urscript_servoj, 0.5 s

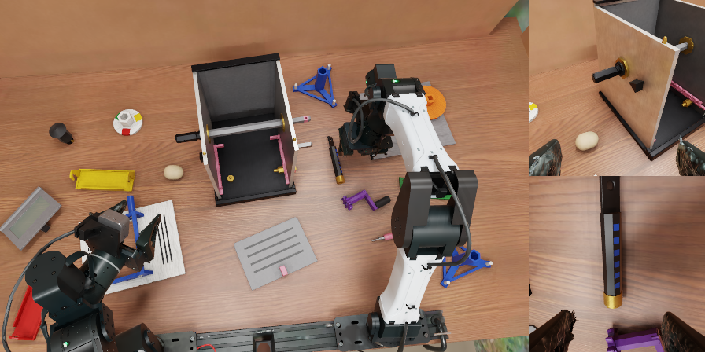R joints -4 121 99 -71 -12 -7, 400 -244 96, -2 19 -98, 4 -98 -19, 49. L joints 19 32 29 -20 45 16, 250 211 253, 85 -45 -29, -47 -88 1, 69. Camera 54 -9 947, 34 -2 -94, -9 -100 -1
servoj([-0.0767, 2.1135, 1.7333, -1.2375, -0.2048, -0.1150]) # right
rq_move(119) # right
servoj([0.3394, 0.5511, 0.5055, -0.3531, 0.7791, 0.2861]) # left
rq_move(64) # left

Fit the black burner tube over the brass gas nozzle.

servoj([-0.0657, 2.1218, 1.7181, -1.2203, -0.1994, -0.1212]) # right
rq_move(122) # right
servoj([0.3321, 0.5251, 0.5316, -0.3401, 0.7822, 0.2804]) # left
rq_move(61) # left
